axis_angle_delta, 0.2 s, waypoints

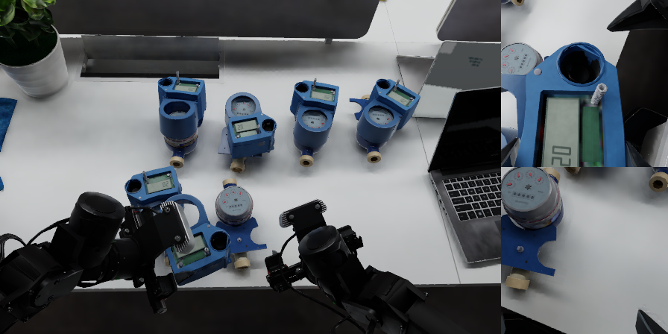R 254 -108 151, 59 27 -76, 41 -91 -1, 87. L 213 91 209, 32 -66 -69, -91 -42 -2, 69. Camera -1 0 871, 50 -2 -87, 3 -100 4

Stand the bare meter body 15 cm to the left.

right position: -0.1 -0.1 -0.5; rotation: -0.71 0.58 0.40 1.0; gripper: 8.8
left position: 2.4 -2.3 0.0; rotation: -0.09 -0.05 -0.99 4.5; gripper: 4.9
